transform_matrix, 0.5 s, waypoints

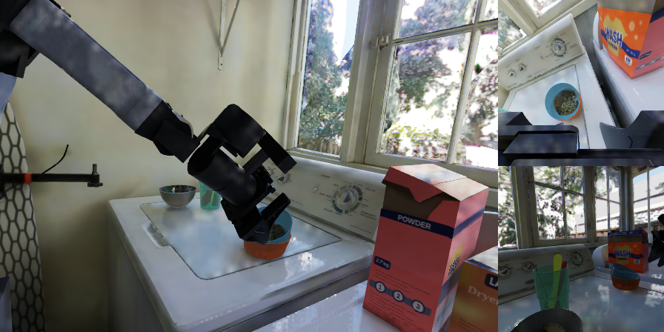R 458 -112 103, 83 12 -55, -12 -92 -38, 73. Camera 166 -511 293, 55 82 -15, 83 -55 8
matrix: 0.546 -0.119 0.830 0.458 -0.379 -0.918 0.118 -0.112 0.747 -0.379 -0.546 0.103; gripper: 0.073

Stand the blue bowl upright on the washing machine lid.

matrix: 0.494 -0.068 0.867 0.460 -0.352 -0.927 0.128 -0.112 0.795 -0.368 -0.482 0.125; gripper: 0.074
